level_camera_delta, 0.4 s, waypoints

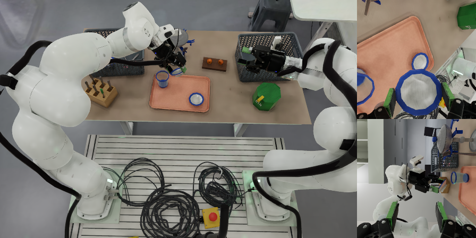R 266 777 683, -95 0 32, -1 100 0, 59. L 4 889 686, 51 83 -22, 75 -56 -36, 74. Camera 1047, 1 89 45, 100 -1 0

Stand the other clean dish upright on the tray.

R510499497500499500499 L491576464548503536460
